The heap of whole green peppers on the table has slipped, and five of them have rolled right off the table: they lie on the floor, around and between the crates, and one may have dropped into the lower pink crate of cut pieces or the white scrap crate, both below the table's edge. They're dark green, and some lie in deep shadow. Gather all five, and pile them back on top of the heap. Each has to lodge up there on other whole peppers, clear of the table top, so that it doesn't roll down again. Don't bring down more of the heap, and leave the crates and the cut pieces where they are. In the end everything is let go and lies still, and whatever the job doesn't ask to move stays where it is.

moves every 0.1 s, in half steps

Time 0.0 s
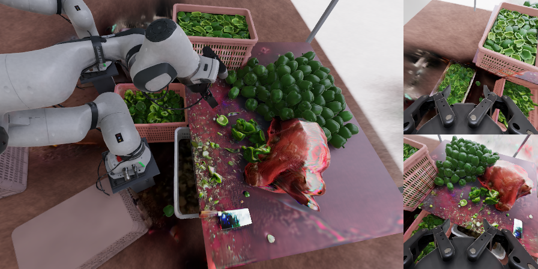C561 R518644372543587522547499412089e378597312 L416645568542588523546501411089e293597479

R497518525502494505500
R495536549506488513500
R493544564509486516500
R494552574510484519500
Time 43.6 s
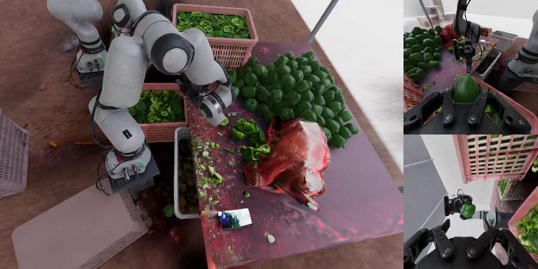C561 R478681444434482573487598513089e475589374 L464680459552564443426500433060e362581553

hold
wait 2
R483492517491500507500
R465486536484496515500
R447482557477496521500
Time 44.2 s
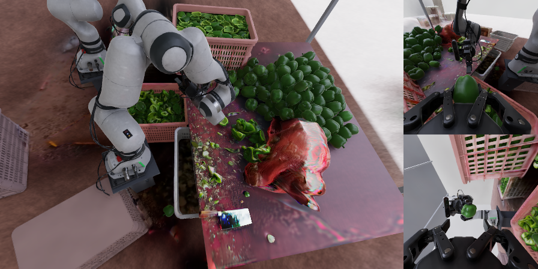C561 R476680446434481573482598509089e474588374 L464680459552564443426500433060e362581553

R434482569474494524500
R431484570472496524500
R436488564479498516500
R446492553486500510500
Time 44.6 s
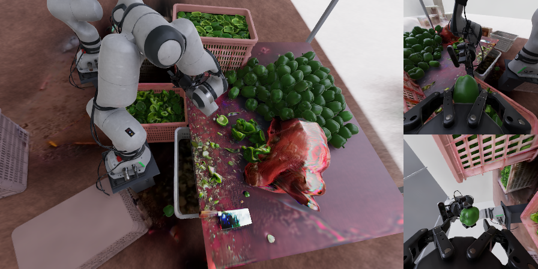C561 R467676456433481571471596498089e468585376 L464680459552564443426500433060e362581553

R459496542490502505500
R468500535491504501500
R478504524494504500500
R480504520494504498500
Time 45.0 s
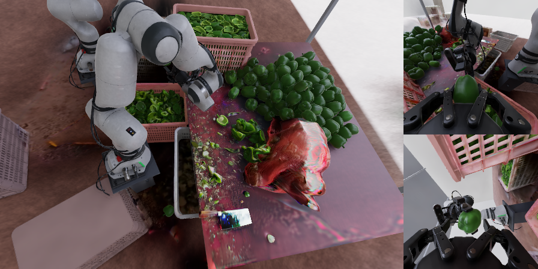C561 R462675461433481571469595496089e465584377 L464680459552564443426500433060e362581553

R483506517494504498500
R483506517494504498500
R480506518494504498500
R480506518496504499500
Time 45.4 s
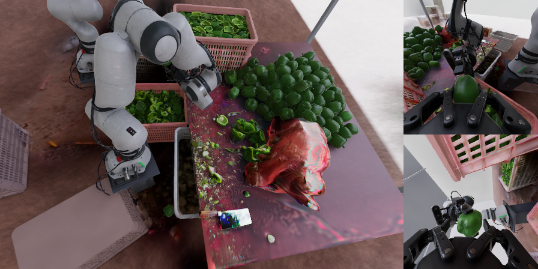C561 R460674464433481572468595496089e464583377 L464680459552564443426500433060e362581553

R480506518496504499500
R484508515494504498500
R488510510494504498500
R492510505494504498500
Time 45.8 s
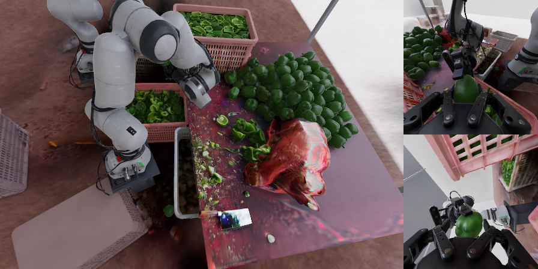C561 R459674465433481572468595496089e463583377 L464680459552564443426500433060e362580553

R494510504495504496500
R496510505495504496500
R496510505497504497460
R495506502496502499460
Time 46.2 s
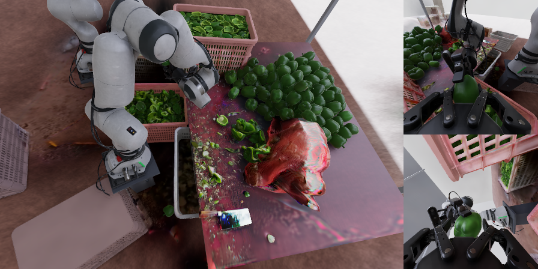C561 R458675466433482573469595495080e463583377 L464680459552564443426500433060e362580553

R497504501498502499460
R501502498500502500460
R503494499502502501460
R502494501502500501460
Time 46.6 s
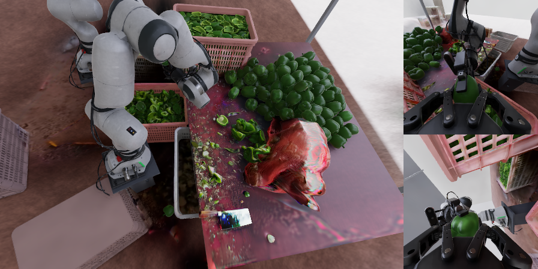C561 R458676466434484573470595494062e463582376 L465680459552564443426500433060e361580553

R502494501502500501460
R502494501502500501460
R502494501
R502494501
R502494501
R502494501
R502494501
R502494501
R502494501
R502496501
R502496501
R502496501 L497504501
R500496500 L497504501
R500496500 L497504501
R500496500 L497504501
R500496500 L497504501
R500496500 L497504501499500502529
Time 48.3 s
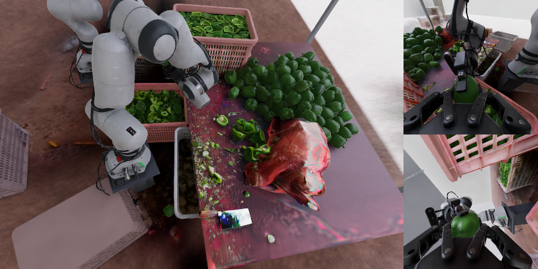C561 R458676466434484573470595494062e463582376 L465680459552564443426500433060e361580553

R500496500 L497504501499500502529
R500496500 L497504501499500502529
R501504498 L499500502500500500522
R499516497 L502496501498500499513
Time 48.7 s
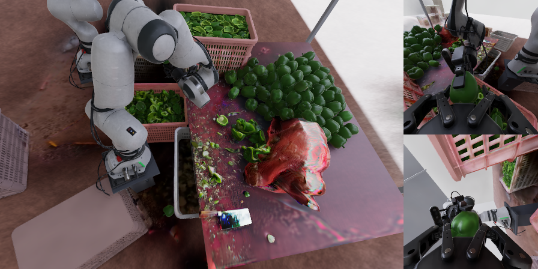C561 R458673466434481573469595497062e462582376 L464681459551565443426499433087e362581553

R497518497 L502496501498500499505
R497520497 L502496501
R497520497 L502496501
R497520497
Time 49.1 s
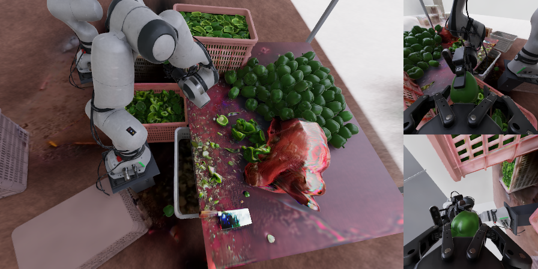C561 R458673466434481573469595496062e463582376 L464680459551564443426499433089e361581553

R497516497
R496510499
R498506499
hold
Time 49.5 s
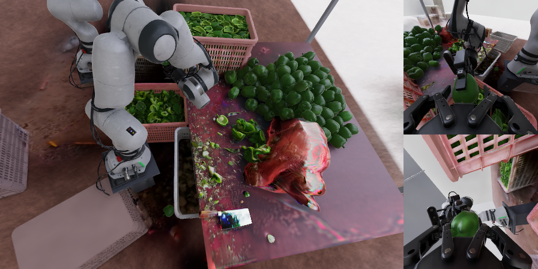C561 R458675466434483573469595494062e463582376 L464680459551564442426498433089e361581554

R518504479 L487500517
R539508457 L470500534504500501500
R551510449 L463500542
R566508441501502498490 L455498545505502504500
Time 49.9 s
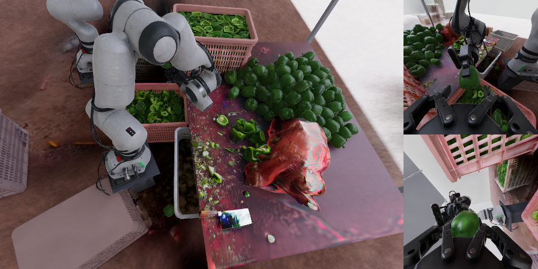C561 R462678460434486573470595492062e465583375 L462680463551565444427499432089e356581555

R572504439501502498490 L454498545506504507500
R570504438501502498490 L454498545507504509500
R573500440500502496490 L458502544512502513500
R577500443500500496490 L462508544517500517500
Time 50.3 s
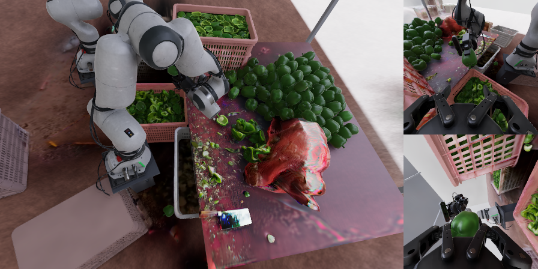C561 R473680451435490575473596489062e468583372 L456681471546570446426497433089e344581557

R578496446498500495490 L468512541519500518500
R580494451496500494490 L475522540524494522500
R582492456494502493490 L480528535526490527500
R587490462492502493490 L485540535530486528500
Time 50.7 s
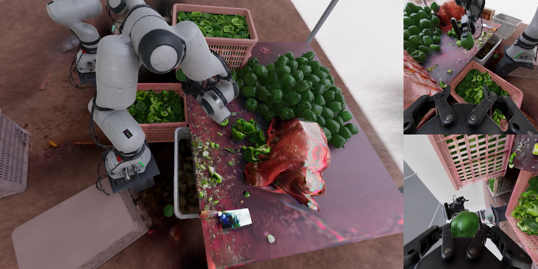C561 R484681443436497577478597486062e470583369 L451682476539579453427496432089e335579552

R590490465490502492490 L491552537535482528500
R593490473487502489490 L493566536537480527500
R596490478486504486490 L491578535537478527500
R598490487482504485490 L489584534535478526500
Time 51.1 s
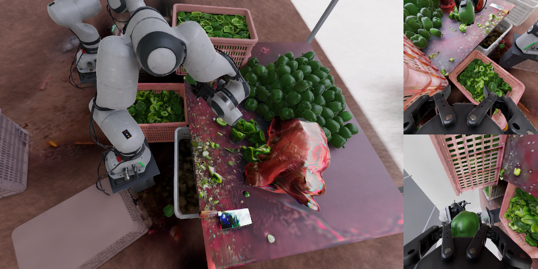C561 R496681439437504578483597481062e471583367 L449688480533588466431498427089e334575543

R598486494481504482490 L487586534533476525500
R594484499481504482490 L487584534532478523500
R596478506481504482490 L486582533530478522500
R595476509481504482490 L484580532527480520500
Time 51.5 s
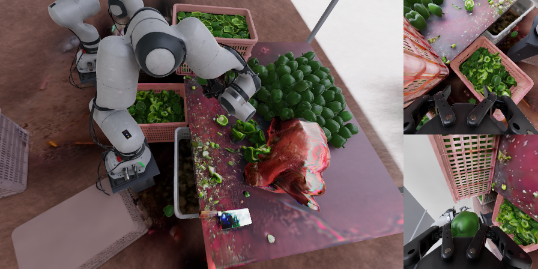C561 R513680438441519579493595471061e472583366 L444700486525595482440501420089e340571531

R593474513482504480490 L484578530525480520500
R592474517480506480490 L484578532523480519500
R592474521480506480490 L484578532521480518500
R589474524480506480490 L484578530521482518500
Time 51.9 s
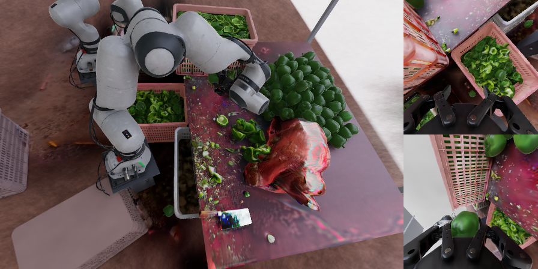C561 R528678440447533578501593462061e471582366 L440709490518598493446504416089e346569524

R588474528482504480490 L484578532519482518500
R588476533482504480490e508506507 L484578532517482517500
R587480535481506482490e512510509 L484578532515482516500
R588484539481506482490 L485578535514482514500
